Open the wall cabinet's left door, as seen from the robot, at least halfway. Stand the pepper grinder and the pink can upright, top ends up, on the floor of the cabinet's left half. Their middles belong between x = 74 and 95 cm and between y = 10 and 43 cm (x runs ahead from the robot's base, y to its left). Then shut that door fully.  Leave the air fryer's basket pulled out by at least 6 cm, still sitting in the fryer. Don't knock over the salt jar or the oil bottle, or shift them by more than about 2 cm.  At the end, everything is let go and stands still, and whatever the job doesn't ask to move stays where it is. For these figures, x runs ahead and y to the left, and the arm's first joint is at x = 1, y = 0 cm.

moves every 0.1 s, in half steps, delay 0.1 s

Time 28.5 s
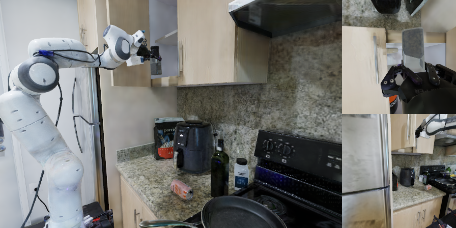C507 R481446531564530571426499568058e384484398

R532482597490488505490
R521512571491490503490
R510524551489492503490
R501530540489492503490
R498532535489494503490
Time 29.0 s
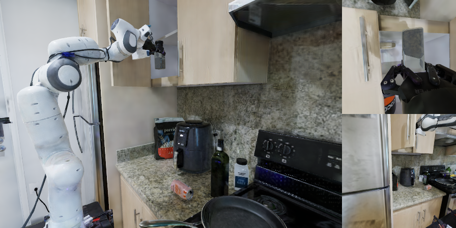C507 R486438540562530572425498566058e395484409

R499528531491494503490
R502520521493496502490
R503510511
R501504502
hold
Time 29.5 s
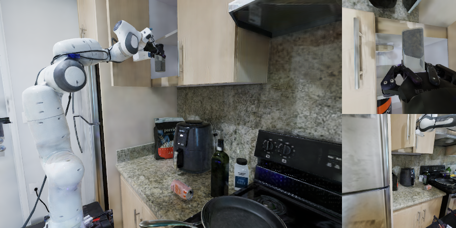C507 R486442545560535572423501564058e397484412

R497498495
R497500495
R497502497
R497502497
R497502497
R497502497
R497502495
R499502496
R499502496
